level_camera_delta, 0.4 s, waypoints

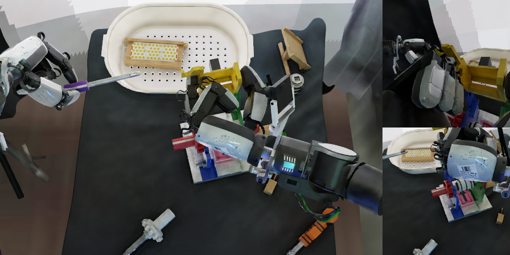R 32 637 343, -10 23 97, 100 3 10, 67, tips 10 119 82, 14 26 89, 20 76 14, 36 76 4, 53 77 -6. L -234 717 364, 94 32 15, -24 26 94, 18, tips 43 -92 60, 38 -47 63, 22 -65 6, 36 -66 -10, 51 -64 -22. Camera 843, -2 93 37, 100 2 0

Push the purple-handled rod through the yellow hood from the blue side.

R500500500500500500456t500501500i500500500 L558502441449500488482
